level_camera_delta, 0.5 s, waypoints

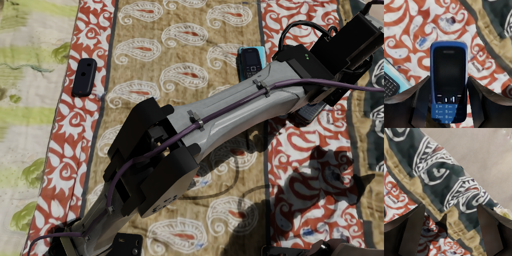R 480 478 194, 37 86 35, 73 -4 -68, 74. L 263 527 302, 54 67 51, 70 -2 -71, 51. Camera 646, -4 94 35, 100 4 0

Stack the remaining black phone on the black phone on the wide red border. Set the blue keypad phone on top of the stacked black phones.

R493502508500490505499 L516547502497498508460
